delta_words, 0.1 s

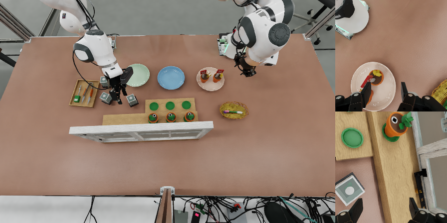R -271 748 341, 12 87 -48, -12 -47 -88, 78. L 393 693 495, 11 95 29, 53 19 -83, 54. Camera 935, -2 94 33, 100 2 0

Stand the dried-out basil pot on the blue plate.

R right 45 up 1 near 21 tipnear 2 cw 8 tipright 6 open 7 L right 0 open 1
